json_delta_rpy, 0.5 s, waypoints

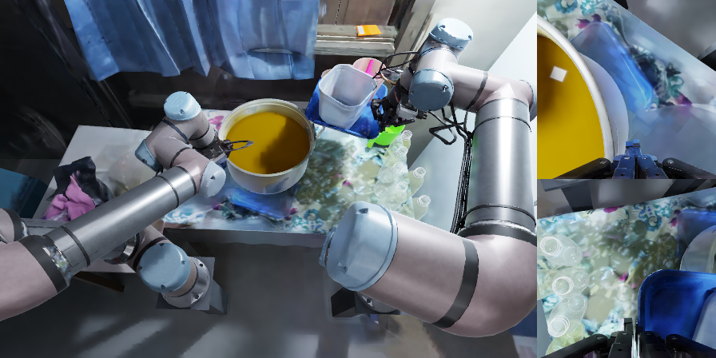R 402 -286 298, 5 15 -99, 30 94 16, 5. L 349 201 167, 10 -15 -98, -59 79 -18, 0. Camera -163 18 969, 50 3 -87, 2 -100 -2

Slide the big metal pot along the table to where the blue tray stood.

{"right": {"position": {"x": 0.4, "y": -0.2, "z": -0.2}, "rotation": {"roll": 0.1, "pitch": 0.3, "yaw": -0.8}, "grip": 0.00}, "left": {"position": {"x": 6.1, "y": -5.9, "z": 2.0}, "rotation": {"roll": -1.6, "pitch": -1.6, "yaw": -0.1}, "grip": 0.01}}
